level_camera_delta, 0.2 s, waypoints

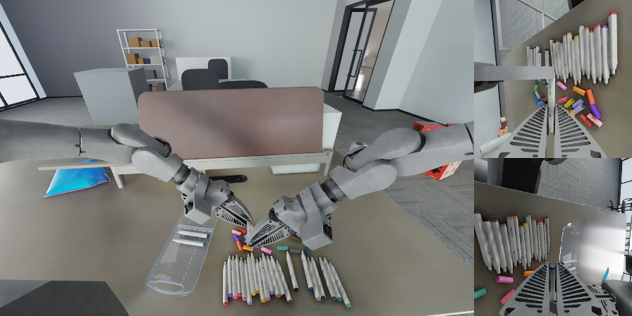R 37 462 341, -71 71 1, -71 -71 0, 10. L 26 462 410, 71 70 0, -70 71 1, 11. Base. Camera 568, -1 50 87, 100 1 0

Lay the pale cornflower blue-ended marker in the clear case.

R498498502500500500534 L500502498500500500489 B500500500
